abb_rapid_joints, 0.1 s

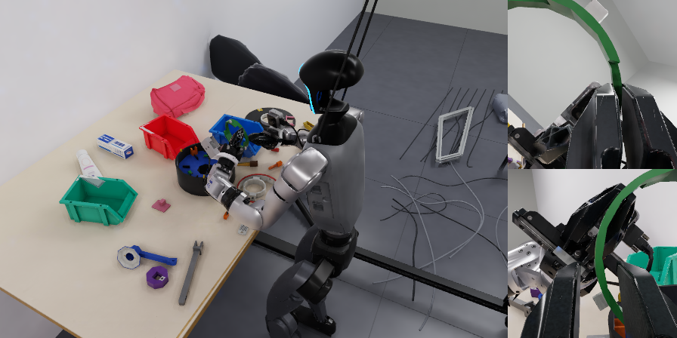R joints -15 -41 23 -5 59 -18 52, 253 -40 154, 31 87 37, 95 -30 -10, 18. L joints -39 14 -1 9 -70 58 -51, 276 -16 189, 12 -88 45, -62 29 73, 4. Camera -285 827 881, 40 -66 -64, -85 -52 0
T_ROB_R: MoveAbsJ [-15.4,-41.4,22.9,-5.1,58.6,-17.7,51.9], vmax, fine, tool0;
T_ROB_R: g_MoveTo 18.4;
T_ROB_L: MoveAbsJ [-38.6,14.3,-1.3,9.1,-69.8,57.7,-51.0], vmax, fine, tool0;
T_ROB_L: g_MoveTo 4.0;

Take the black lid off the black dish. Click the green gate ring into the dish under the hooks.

T_ROB_R: MoveAbsJ [-16.6,-40.7,23.6,-5.7,57.9,-16.9,50.4], vmax, fine, tool0;
T_ROB_R: g_MoveTo 14.8;
T_ROB_L: g_MoveTo 0.0;
